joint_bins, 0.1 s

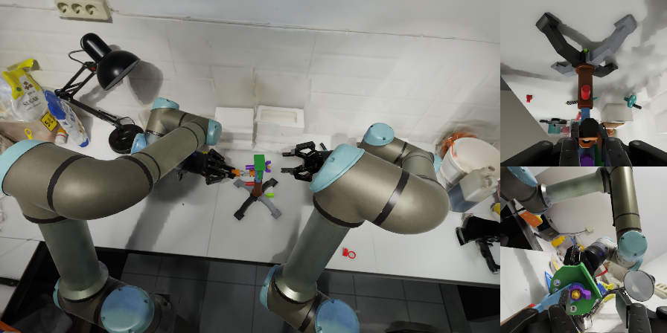R joints 60 -67 100 -33 -36 -59, 467 -134 252, -10 99 1, 51 4 86, 53. L joints 73 -70 98 29 -216 -129, 449 44 201, 8 -86 -50, 99 10 -1, 22. Camera -96 -38 1053, 56 2 -83, 6 -100 2

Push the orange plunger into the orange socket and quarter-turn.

128 128 128 128 128 128 152 127 128 128 128 128 127 1
